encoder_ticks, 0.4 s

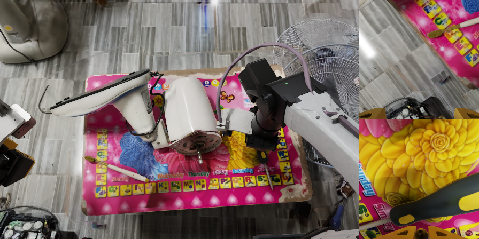R joints 19 96 69 -66 1 -55, 267 -148 87, -4 -3 -100, 96 -27 -3, 6. L joints 38 82 86 -91 20 78, 219 344 233, 25 -22 -94, -63 -77 1, 40. Camera 97 46 739, 33 -1 -94, -4 -100 0
2266,3142,2833,1298,2063,1423,6,2486,2976,3026,1012,2273,2930,40

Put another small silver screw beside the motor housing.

2539,3006,2716,1306,2060,1707,0,2486,2976,3026,1012,2273,2930,40
